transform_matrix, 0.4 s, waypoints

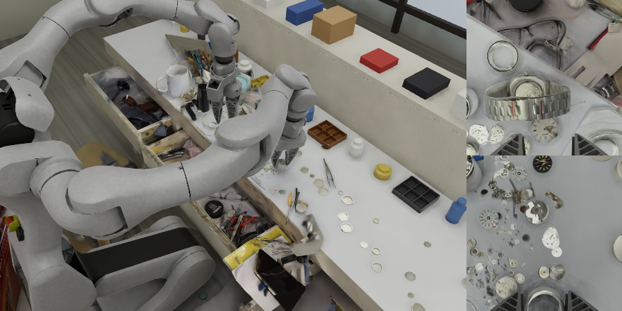R 634 -60 31, 8 20 -98, 92 -39 0, 33. L 583 175 69, 0 1 -100, -53 85 0, 38. Camera -51 -752 999, 42 58 -70, 81 -59 0
right matrix: 0.381 0.921 0.083 0.634 0.899 -0.390 0.198 -0.060 0.215 -0.001 -0.977 0.031; gripper: 0.033
left matrix: -0.849 -0.528 0.003 0.583 -0.528 0.849 0.006 0.175 -0.006 0.004 -1.000 0.069; gripper: 0.038

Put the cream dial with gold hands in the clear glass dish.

right matrix: 0.381 0.921 0.079 0.633 0.901 -0.389 0.191 -0.064 0.207 -0.002 -0.978 0.068; gripper: 0.020
left matrix: -0.849 -0.528 0.005 0.583 -0.528 0.849 0.003 0.174 -0.005 0.000 -1.000 0.069; gripper: 0.037
